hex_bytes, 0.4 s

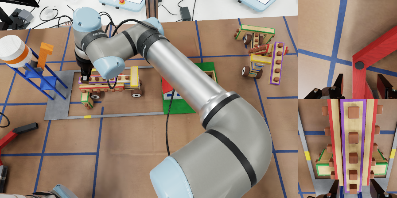R -294 674 409, -34 94 0, 2 0 -100, 47. L -689 768 128, -3 97 -23, 97 8 22, 54. Camera 828, -5 91 41, 100 5 0

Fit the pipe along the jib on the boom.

8018067C080080080075E8017F5866800800800639
